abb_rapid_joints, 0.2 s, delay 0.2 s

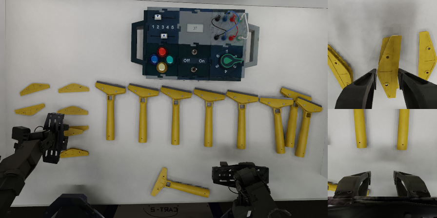R joints 21 -8 58 -1 42 -157, 192 -214 113, -1 0 -100, -2 -100 0, 44. L joints 8 17 46 0 26 -74, 281 327 43, 1 0 -100, 99 -17 1, 29. Camera 431 -9 875, -8 1 -100, 0 -100 -1
T_ROB_R: MoveAbsJ [20.9,-8.5,57.9,-1.2,41.5,-156.8], vmax, fine, tool0;
T_ROB_R: g_MoveTo 43.9;
T_ROB_L: MoveAbsJ [8.2,16.8,46.2,0.1,25.9,-74.3], vmax, fine, tool0;
T_ROB_L: g_MoveTo 28.8;

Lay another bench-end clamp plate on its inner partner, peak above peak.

T_ROB_R: g_MoveTo 44.3;
T_ROB_L: MoveAbsJ [6.0,19.2,46.6,0.5,23.4,-86.7], vmax, fine, tool0;
T_ROB_L: g_MoveTo 18.7;
